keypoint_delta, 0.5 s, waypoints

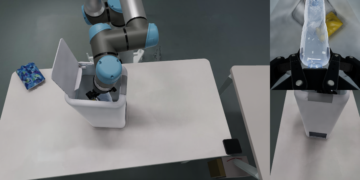R -141 775 382, -22 95 20, -74 -3 -67, 55. Camera 1000, 1 89 45, 100 -1 0

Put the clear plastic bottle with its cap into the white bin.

R503525501469497475527499529
